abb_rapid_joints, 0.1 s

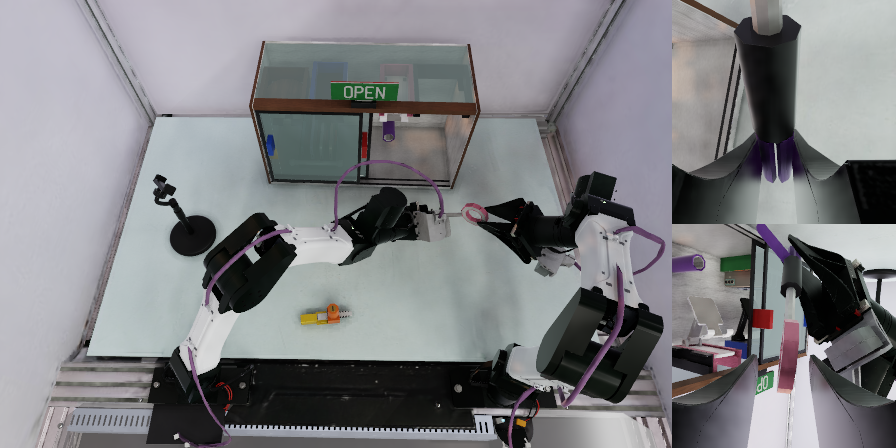R joints -24 78 58 -58 -44 102, 295 -278 193, 42 58 -70, -84 53 -7, 35. L joints -53 124 78 20 4 44, 371 -155 81, 50 -76 -42, -77 -16 -61, 19. Camera -169 6 955, 51 2 -86, 2 -100 -2
T_ROB_R: MoveAbsJ [-23.9,77.9,58.3,-58.1,-44.1,102.4], vmax, fine, tool0;
T_ROB_R: g_MoveTo 35.0;
T_ROB_L: MoveAbsJ [-52.7,124.0,78.1,20.5,4.2,44.1], vmax, fine, tool0;
T_ROB_L: g_MoveTo 19.4;

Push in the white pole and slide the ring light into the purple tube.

T_ROB_R: MoveAbsJ [-24.2,78.7,58.3,-61.1,-46.4,106.3], vmax, fine, tool0;
T_ROB_R: g_MoveTo 34.5;
T_ROB_L: MoveAbsJ [-52.7,124.0,78.1,20.4,4.2,44.1], vmax, fine, tool0;
T_ROB_L: g_MoveTo 8.8;
